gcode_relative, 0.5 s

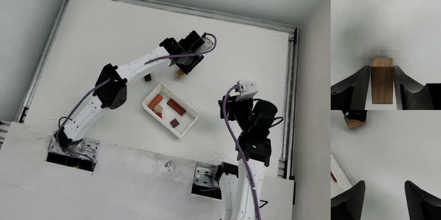R 266 -253 205, 79 39 -48, 44 -90 -1, 52. L 440 -86 49, 39 -29 -88, -60 -80 0, 29. Camera -31 -84 998, 26 5 -96, 21 -98 0

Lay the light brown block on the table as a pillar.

T2 G91 G1 X1.5 Y0.5 Z0.8 A-0.1 B-0.1 C0.0 S13.3
